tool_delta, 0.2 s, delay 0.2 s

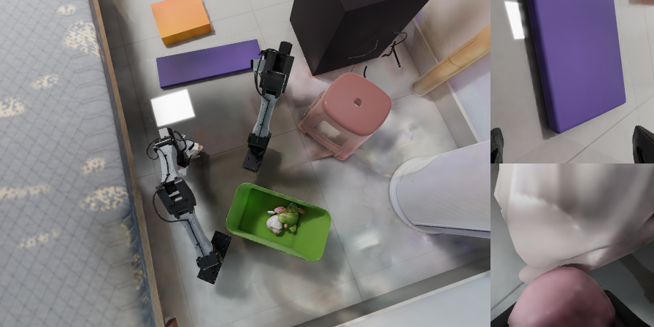R -310 1113 226, 3 100 -8, 91 -6 -40, 45. L 80 1061 737, -50 68 54, -3 -63 77, 86. Camera 1180, 0 98 19, 100 0 0

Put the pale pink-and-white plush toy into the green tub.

R506493458506506500495 L500500500500500500499
